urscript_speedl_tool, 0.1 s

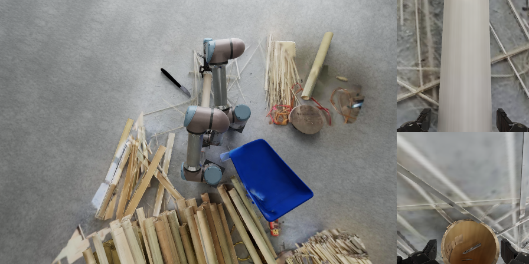R 85 1615 771, 2 71 -70, 99 -12 -10, 87. L 42 1612 327, 14 98 16, 99 -12 -10, 88. Camera 1648, 0 99 17, 100 0 0

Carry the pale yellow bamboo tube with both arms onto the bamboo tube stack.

speedl(in_tool([-0.009, 0.001, -0.014, 0.00, 0.00, 0.00]), a=5) # right
rq_move(55) # right
speedl(in_tool([0.003, 0.002, -0.018, 0.00, 0.00, 0.00]), a=5) # left
rq_move(56) # left
